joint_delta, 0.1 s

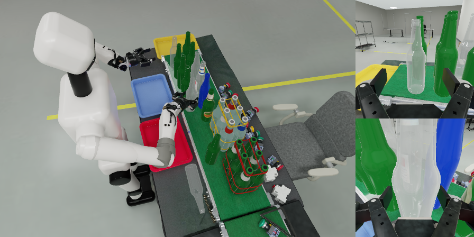R joints -55 -6 82 -82 29 32 15, 494 128 184, 70 63 -34, 67 -74 -1, 79. L joints 52 68 7 -120 -16 32 35, 333 472 230, 98 20 0, 20 -98 0, 88. Camera 227 -661 1215, 13 53 -84, 97 -23 0

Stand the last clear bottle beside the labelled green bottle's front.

R502492502485502508500501 L500500500500500500500501
